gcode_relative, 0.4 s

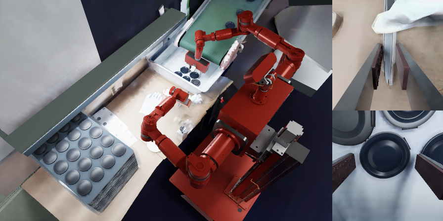R 498 -288 28, 8 -8 -99, 99 8 7, 78. L 415 -39 15, 9 -41 -91, -98 -20 -1, 16. Camera -89 661 1281, 36 -40 -85, -74 -67 0

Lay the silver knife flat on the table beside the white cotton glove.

T1 G91 G1 X0.0 Y0.0 Z0.0 A0.0 B0.0 C0.0 S76.3
T2 G91 G1 X-3.3 Y4.9 Z-0.4 A0.0 B0.0 C0.0 S6.4
